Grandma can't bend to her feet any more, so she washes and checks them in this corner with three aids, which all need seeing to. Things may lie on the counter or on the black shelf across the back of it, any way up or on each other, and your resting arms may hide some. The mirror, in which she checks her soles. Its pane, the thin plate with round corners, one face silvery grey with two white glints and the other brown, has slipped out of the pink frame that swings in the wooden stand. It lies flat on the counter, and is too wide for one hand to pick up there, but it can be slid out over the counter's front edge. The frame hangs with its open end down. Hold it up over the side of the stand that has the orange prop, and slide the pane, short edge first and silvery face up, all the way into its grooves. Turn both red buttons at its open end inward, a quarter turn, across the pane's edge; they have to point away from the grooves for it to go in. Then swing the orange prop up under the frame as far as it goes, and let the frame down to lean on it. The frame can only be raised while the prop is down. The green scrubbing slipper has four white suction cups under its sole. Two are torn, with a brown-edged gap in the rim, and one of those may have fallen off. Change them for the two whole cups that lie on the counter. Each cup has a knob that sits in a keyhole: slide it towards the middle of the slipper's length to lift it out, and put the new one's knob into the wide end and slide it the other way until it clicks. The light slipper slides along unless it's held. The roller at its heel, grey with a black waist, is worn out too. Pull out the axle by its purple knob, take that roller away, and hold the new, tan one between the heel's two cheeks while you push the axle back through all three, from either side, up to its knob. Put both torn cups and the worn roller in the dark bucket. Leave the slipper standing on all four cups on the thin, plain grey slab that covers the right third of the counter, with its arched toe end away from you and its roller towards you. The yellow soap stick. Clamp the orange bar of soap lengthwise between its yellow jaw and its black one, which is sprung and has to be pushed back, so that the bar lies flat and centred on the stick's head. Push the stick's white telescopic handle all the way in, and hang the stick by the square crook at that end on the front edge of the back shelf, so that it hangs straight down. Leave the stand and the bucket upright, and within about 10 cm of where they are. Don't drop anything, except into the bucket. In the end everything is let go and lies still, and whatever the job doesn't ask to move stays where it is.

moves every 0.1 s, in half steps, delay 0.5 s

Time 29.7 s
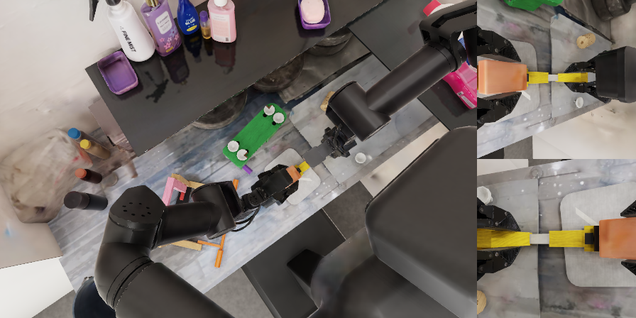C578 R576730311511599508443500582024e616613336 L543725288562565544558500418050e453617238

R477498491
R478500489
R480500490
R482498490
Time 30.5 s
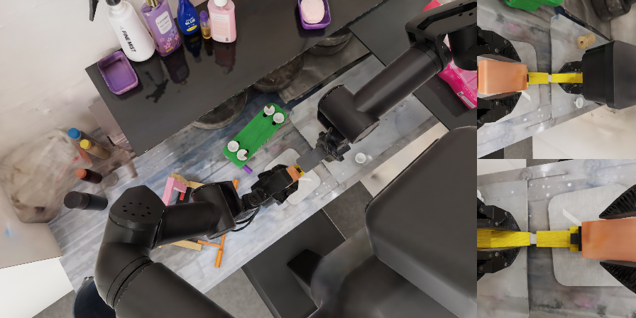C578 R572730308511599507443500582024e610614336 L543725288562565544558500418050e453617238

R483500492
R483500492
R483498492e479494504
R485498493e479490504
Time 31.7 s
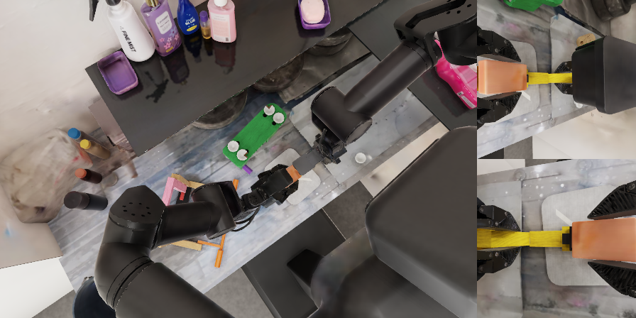C578 R569730306511599507443500582024e603612337 L543725288562565544558500418050e453617238

R489498496
R487498495
R487498495
R487498495
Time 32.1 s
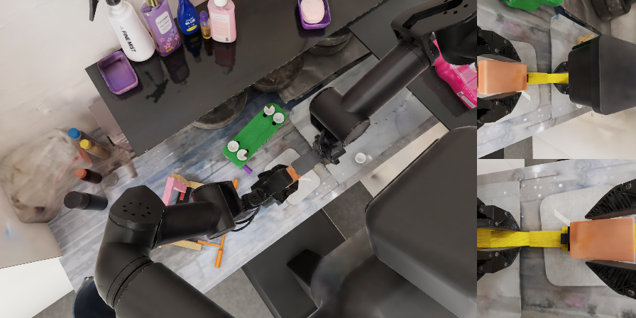C578 R569730306511599507443500582024e602612337 L543725288562565544558500418050e453617238

R487498495
R487498495
R487498495 L498504500509500488490
R487498495 L498510498517500477490
R489498496 L492524490516498475490
R489498494 L494528491513498476490
R493498496 L494522489507498487490
R496498497 L496516489
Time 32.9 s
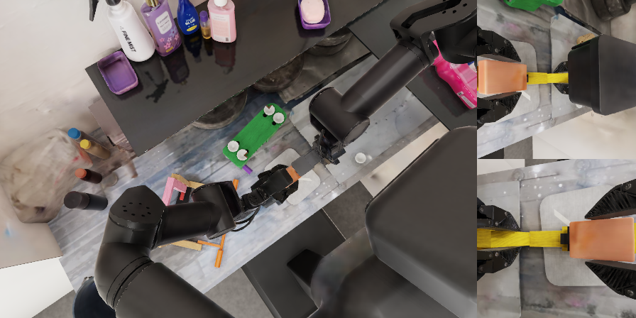C578 R569730306511599507443500582024e601611337 L543724288564563545557501418050e453619237

R495498497 L497504495
R492498498e491492502 L495502497
R491498496e489492502 L496502497
R493498496 L498502498
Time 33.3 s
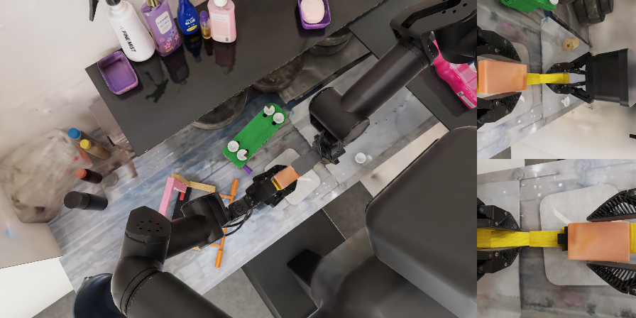C578 R568730306511599507443500582024e601611337 L542726288573546551558501418050e456629230

R493498496 L498504498500500500522
R491498496 L498504498500500500522
R491498496 L498502498500500502520
L497506495498500502509
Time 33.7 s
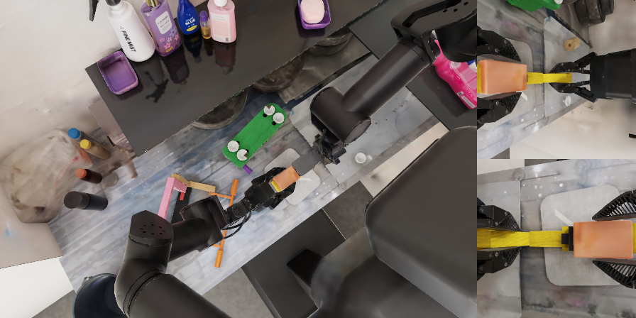C578 R569730306511599507443500582024e601610338 L542727287573545552558500418050e457631229

L496506497
L495508497
L495508495
L497506495
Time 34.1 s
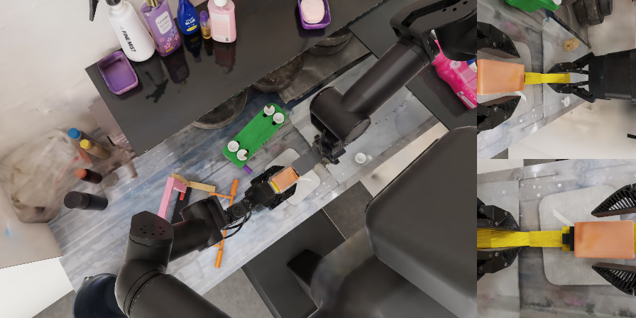C578 R568730306510599507443500582024e601610338 L542727287573544552558500419066e457631228

L488502489
L479496483
L470494479
L475496484
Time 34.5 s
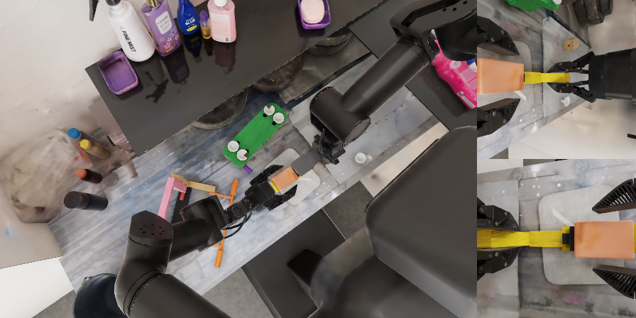C578 R568730306510599507443500582024e601610338 L542727287573544552558500419071e457631228

L476494487
L479488485
L475484483
L475486484
L482484490499500504490
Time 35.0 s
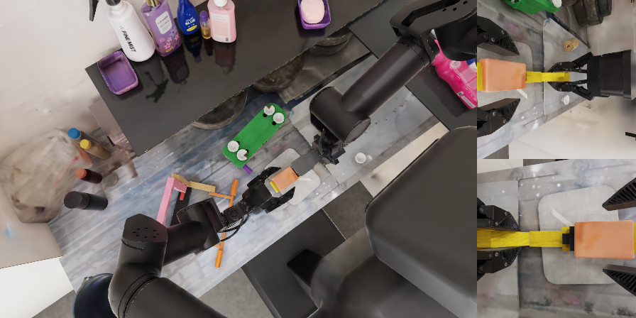C578 R568730306510599507443500582024e601610338 L539725285573544552558500418071e455629227

L489480494499500504490
L493474496500500502492
L490476498
L491478496
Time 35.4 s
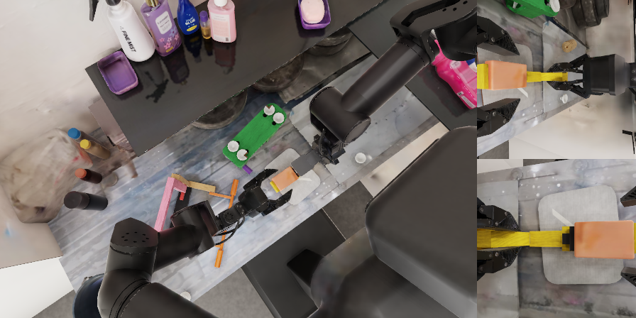C578 R568730306510599507443500582024e601610338 L536721283573544552558500418071e451626225

L491482496
L487486493500500502460
L485488493500498502460
L485490493498498502460
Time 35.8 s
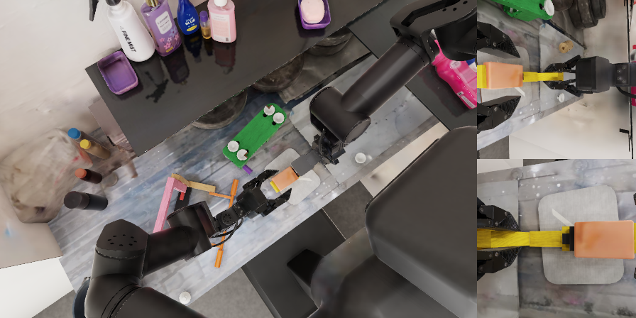C578 R568730306510599507443500582024e601610338 L535716282573544552558500418062e448621224

L488490491498500502464
L487492493498500502475
L487494493500500502488
L488496491
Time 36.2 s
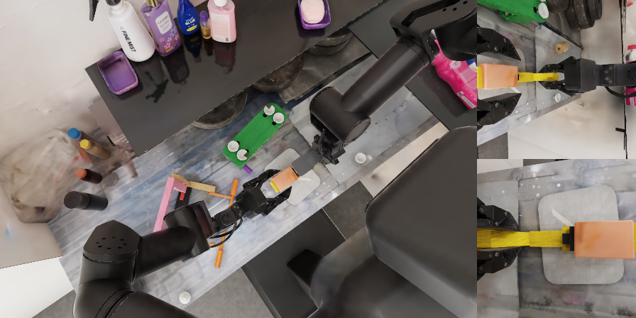C578 R568730306510599507443500582024e601610338 L535711282573544552558500418045e446617224

L489496492
L489498494
L491498494
L491500492
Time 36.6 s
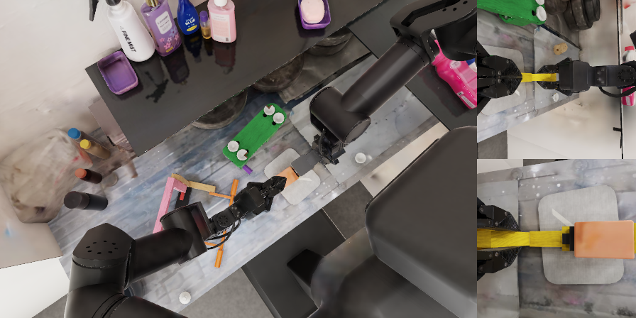C578 R568730306510599507443500582024e601610338 L533708281573544552558500418000e444614222

L491500492
L491502494
L493502494
L493502492
